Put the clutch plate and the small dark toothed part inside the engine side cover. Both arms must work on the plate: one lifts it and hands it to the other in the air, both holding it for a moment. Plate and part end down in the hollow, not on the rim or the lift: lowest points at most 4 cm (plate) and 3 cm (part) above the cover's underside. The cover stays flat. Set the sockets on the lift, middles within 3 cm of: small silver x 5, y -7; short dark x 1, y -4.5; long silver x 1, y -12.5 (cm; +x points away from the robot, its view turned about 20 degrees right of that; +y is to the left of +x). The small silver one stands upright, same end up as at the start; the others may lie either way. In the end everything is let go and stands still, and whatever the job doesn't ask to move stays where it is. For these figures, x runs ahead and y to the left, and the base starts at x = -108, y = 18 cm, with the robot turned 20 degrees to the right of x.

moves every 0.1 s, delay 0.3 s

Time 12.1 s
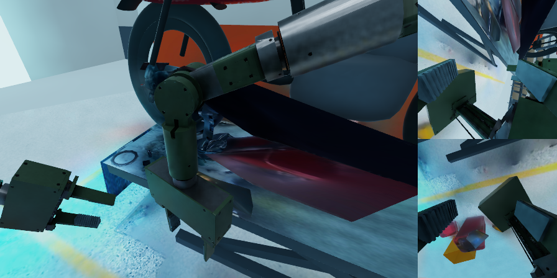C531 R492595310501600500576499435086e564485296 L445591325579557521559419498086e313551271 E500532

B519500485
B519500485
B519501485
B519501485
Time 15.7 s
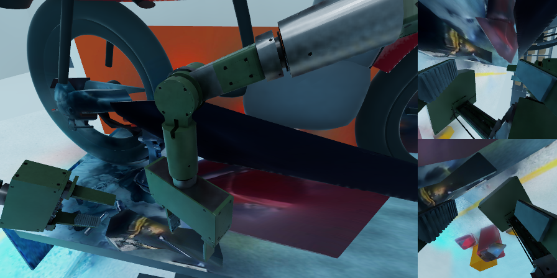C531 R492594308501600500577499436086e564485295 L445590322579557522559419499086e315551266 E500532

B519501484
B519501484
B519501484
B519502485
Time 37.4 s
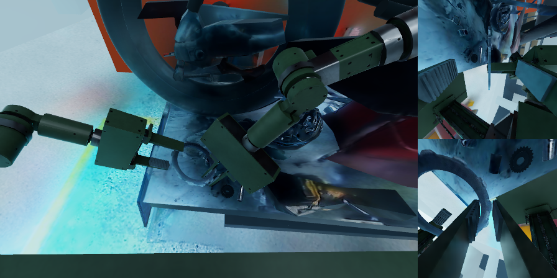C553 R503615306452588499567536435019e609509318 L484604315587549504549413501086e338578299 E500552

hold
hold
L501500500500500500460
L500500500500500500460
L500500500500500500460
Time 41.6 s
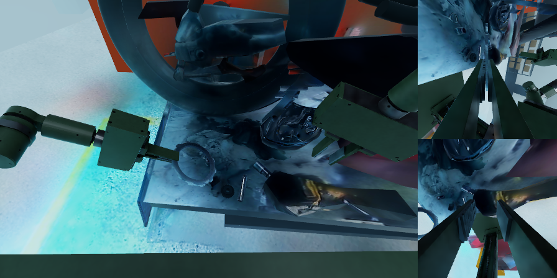C553 R573593307490599511592514462031e654493275 L484604315587549503549413501003e339580299 E500552

R541494463496489496500e531520454
R532497466496489497500e525520463
R524499471496490499500e520519470
R516500479497493500500e514515478
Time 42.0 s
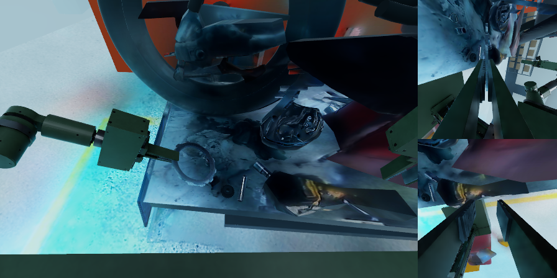C553 R597590291499600505598502479031e669498253 L484604315587549503549413501003e339580300 E500552

R508501489499497500500e507509489
R503500496e503503497
hold
hold
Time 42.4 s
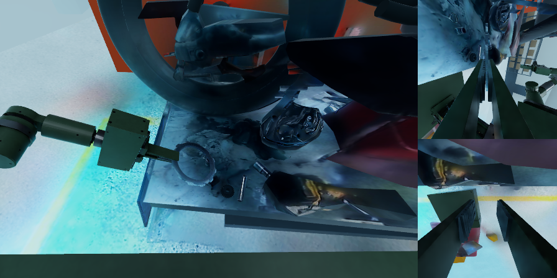C553 R604590281500600500599500490031e676504243 L484604315587549503549413501003e339580300 E500552

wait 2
L503501504e503502502
L512503513499497500497e512505511
L525505523498495499497e523507520
L537507530499494499497e535509528
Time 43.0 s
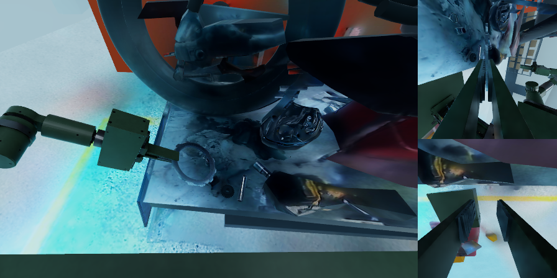C553 R604590281500600500600500490031e677505242 L484604316587549504549413501003e341580301 E500552

L547509533498493499497e545511532
L554508532498493498497e552513532
L559507527499493497497e556513529
L560505520499494496497e557511525
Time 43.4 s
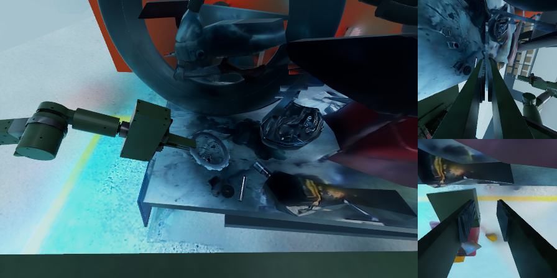C553 R604590281500600500600500490031e677505242 L499607329587548511547412510003e354584311 E500552

L558503513500495496497e554510520
L551501508500496496497e548508515
L540500502500498497497e537506509
L524499500e523504505
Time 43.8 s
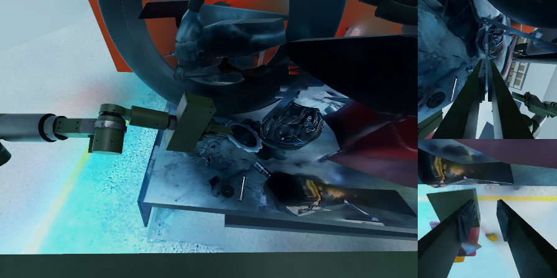C553 R604590281500600500600500490031e677505242 L524609339588543520541410516003e375588321 E500552

L509499499e508502502
L502500499
hold
hold
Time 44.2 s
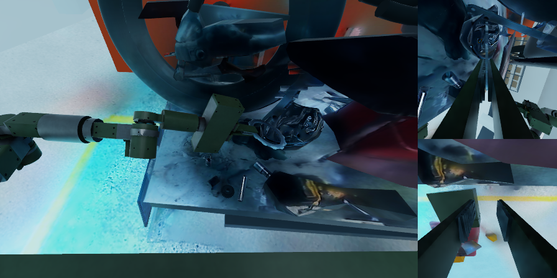C553 R604590281500600500600500490031e677505242 L536609339589541521538409517003e388590325 E500552

hold
L512505508498497499497e513505501
L540514524494491498497e543511504
L560519530492487498497e565512503
L550515520494490498497e555509500
L522505505498496499497e524504499
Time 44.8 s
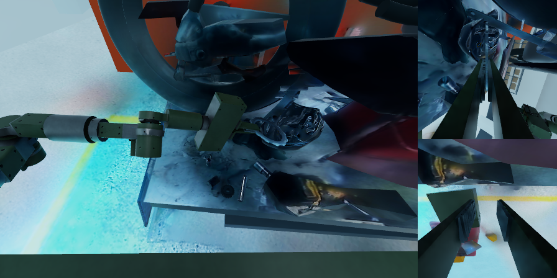C553 R604590281500600500600500490031e677505242 L542612346588541526535409524003e395592325 E500552

L504501499
hold
hold
hold
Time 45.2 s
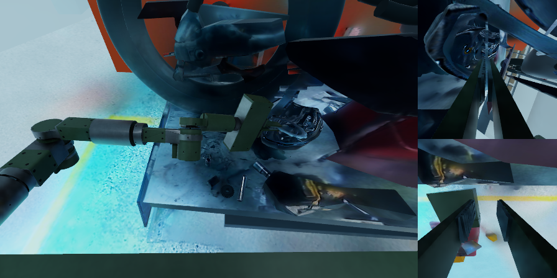C553 R604590281500600500600500490031e677505242 L555616351586541532531410532003e410595326 E500552

L505503502500499501497
L509506505499498502497
L510507506499497502497
L510507505500497502497e516516492
L510508505501498503497e516518491
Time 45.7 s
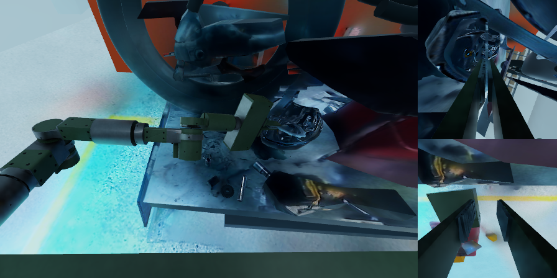C553 R604590281500600500600500490031e677505242 L557617352584542533531411533003e412596325 E500552

L509509505501498503497
L508507505502498502497
L508507506503499503497
L508509506503499504497
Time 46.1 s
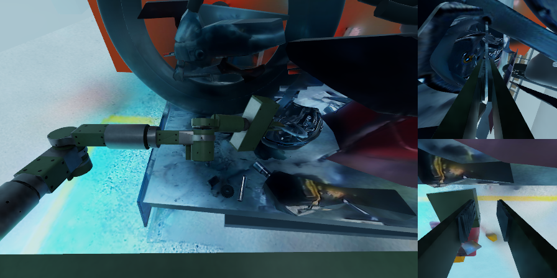C553 R604590281500600500600500490031e677505242 L561621355581546537534412534003e419599323 E500552

L506507506504500503497e511503497
L506505505505500503497e509503497
L505505504504500503497
L504504503503500502497
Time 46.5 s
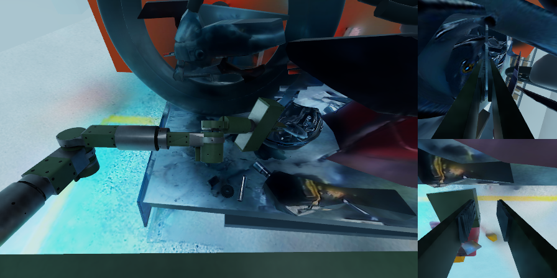C553 R604590281500600500600500490031e677505242 L564624358578547540538412529003e423599323 E500552

L501503502501500501514
L500501500500500501513
L500500500500500500505
hold
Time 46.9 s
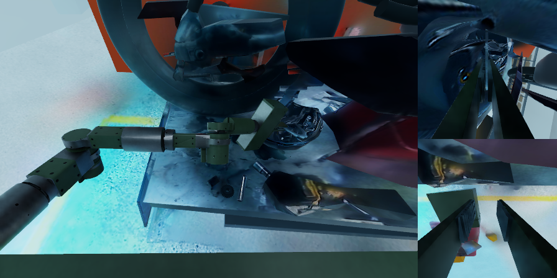C553 R604590281500600500600500490031e677505242 L565626359577548542540412526011e426599322 E500552

hold
hold
L496497497
L491494495
L491494495
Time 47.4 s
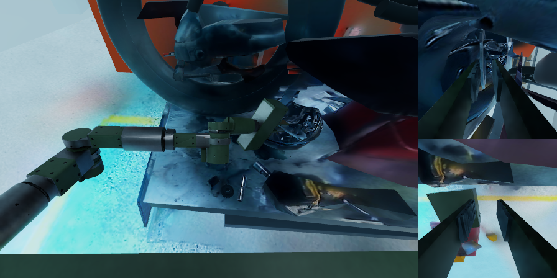C553 R604590281500600500600500490031e677505242 L565625359577548542540412526016e426599322 E500552

L486492495
L481488492
L477484493500500500516
L475481494500500500516
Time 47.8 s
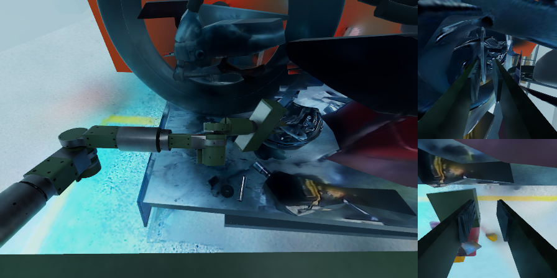C553 R604590281500600500600500490031e677505242 L561623356577548542541412526016e422599323 E500552

L478483495501500500511
L482486496501500500508
L490493498
L498498501
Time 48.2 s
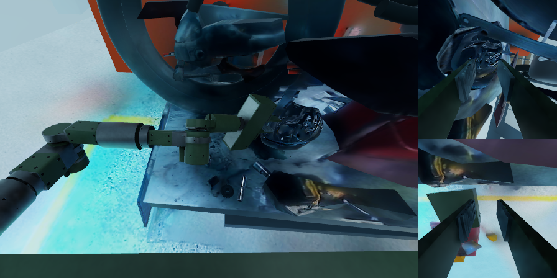C553 R604590281500600500600500490031e677505242 L552615353577547542540412525037e414597325 E500552

hold
hold
hold
hold
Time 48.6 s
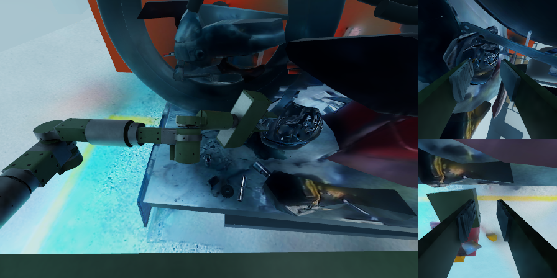C553 R604590281500600500600500490031e677505242 L549613352577547542540412525040e411595325 E500552

L500500499e500499500
L500501498501501501500e500498501
L501501496502504503500e500496502
L501501493503506504500e500493503
L501501491505507505500e500491503
L501502489506508506500e500489504
L501503488507509506500e500487505
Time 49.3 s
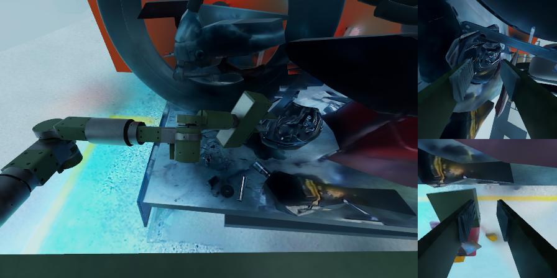C553 R604590281500600500600500490031e677505242 L549613351578549540545413520040e411594326 E500552

L501503487508511507500e499486505
L500504485508513508500e500484505
L500504484509514508500e500482505
L498505484510514509500e500481505
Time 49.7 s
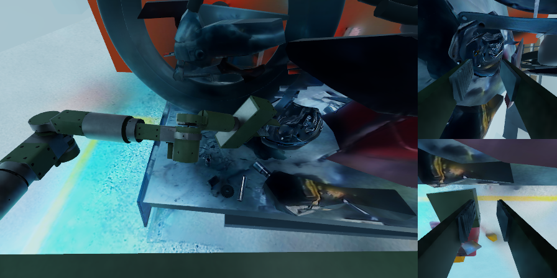C553 R604590281500600500600500490031e677505242 L550615346578553534555417503040e411588328 E500552

L497506482510515509500e500480505
L496506482510516509500e499478505
L494506482511517509500e499477505
L493506482511518509500e499477504
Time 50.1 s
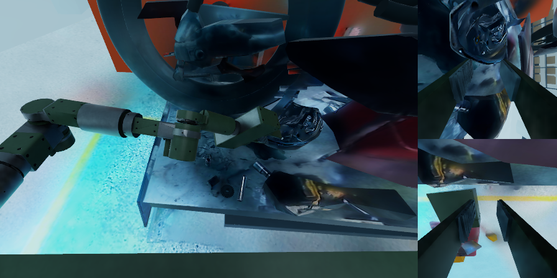C553 R604590281500600500600500490031e677505242 L550617338577559525564427477040e411581330 E500552

L491507483511518509500e499476504
L490507483511518508500e499475503
L489507483511519508500e499474502
L487507484510519508500e499474502
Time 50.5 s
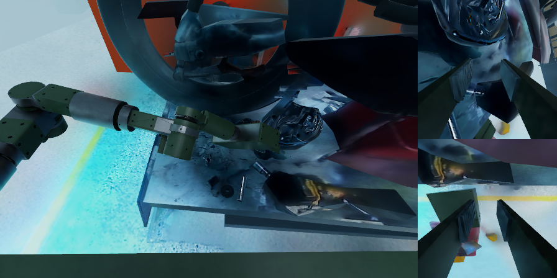C553 R604590281500600500600500490031e677505242 L547621330573567515563442448040e411571332 E500552

L486506485510518507500e499474501
L485506486510518506500e499474500
L485506487509518506500e499474500
L484505488509517506500e500474499
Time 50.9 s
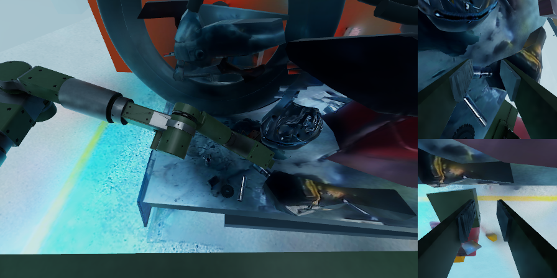C553 R604590281500600500600500490031e677505242 L541624322568573505549460422040e410560332 E500552

L483504489508517505500e499475498
L484504490508517505500e499475498
L484503492507515504500e500476497
L484502492507515504500e499477496
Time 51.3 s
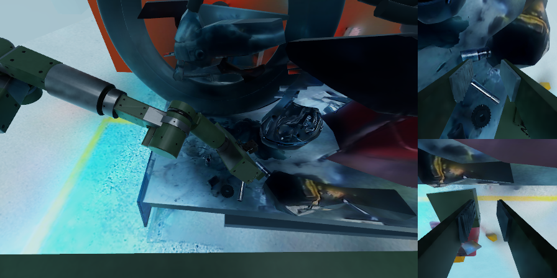C553 R604590281500600500600500490031e677505242 L534627316562579498527476407040e410549332 E500552

L484502493507514503500e500478496
L485502494505513503500e499479496
L486501495505512503500e500481496
L487500495505511502500e499482495
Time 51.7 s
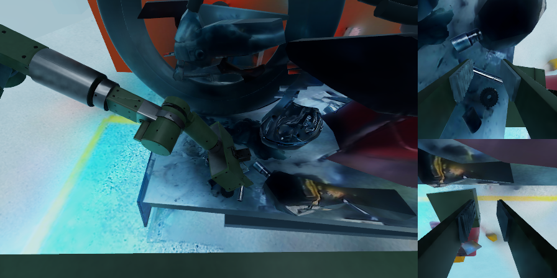C553 R604590281500600500600500490031e677505242 L528628312556583493505488401040e410539331 E500552

L487500497504510501500e499483495
L489500498504509501500e499485496
L490500498504508501500e500487496
L491500498503506501500e500488496
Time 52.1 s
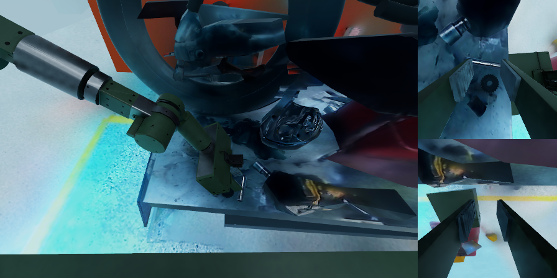C553 R604590281500600500600500490031e677505242 L522628310551585489487495401040e410532329 E500552

L493500499502505501500e500490497
L495500499502504501500e500493498
L496499499501503500500e500495498
L497500499e499497499
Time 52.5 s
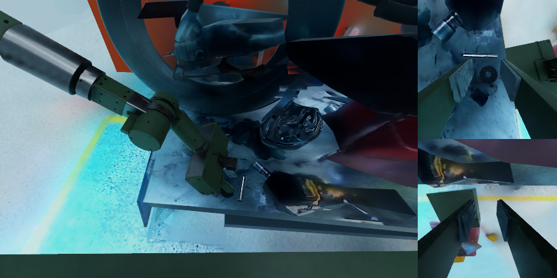C553 R604590281500600500600500490031e677505242 L518628309549586488476499403040e409527327 E500552

Le500499500
hold
hold
hold
